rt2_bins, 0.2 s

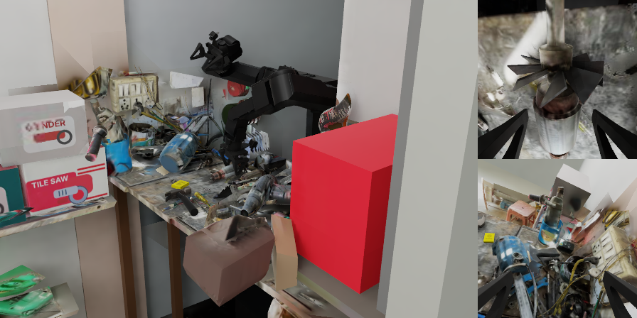R 338 -281 400, 92 2 -40, 17 -92 35, 100. L 383 35 39, -2 -17 -99, -2 99 -17, 71. Camera 1367 1558 740, -52 -78 -34, -83 55 0

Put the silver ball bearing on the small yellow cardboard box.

0 126 135 125 120 139 131 4 135 134 145 128 125 134 75
